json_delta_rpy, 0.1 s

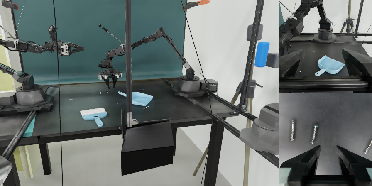R 152 18 43, -1 -1 -100, 23 -97 0, 26. L 0 179 308, 1 -100 0, -100 -1 3, 65. Camera -1128 133 425, 92 -22 -32, -23 -97 0

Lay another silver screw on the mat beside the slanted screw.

{"right": {"position": {"x": 0.8, "y": -12.4, "z": 0.3}, "rotation": {"roll": 0.1, "pitch": 0.0, "yaw": 3.8}, "grip": 0.43}}
